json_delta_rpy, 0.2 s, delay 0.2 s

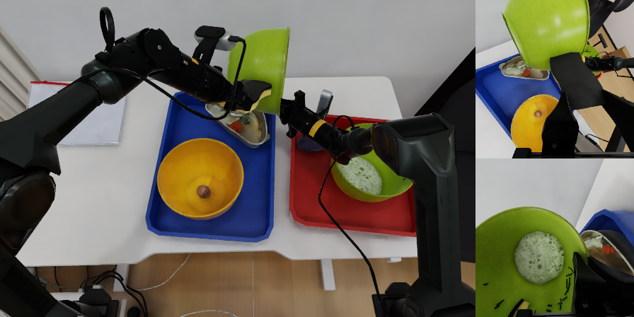R 524 -96 163, 74 65 -18, -25 2 -97, 6. L 394 15 344, 20 -59 -78, -58 -72 39, 55. Camera 7 17 849, 45 -1 -89, -1 -100 0

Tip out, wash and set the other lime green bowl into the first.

{"right": {"position": {"x": -0.2, "y": -0.4, "z": -0.5}, "grip": 0.00}, "left": {"position": {"x": -5.1, "y": -20.1, "z": 3.6}, "rotation": {"roll": 0.5, "pitch": -0.2, "yaw": 0.6}, "grip": 0.18}}
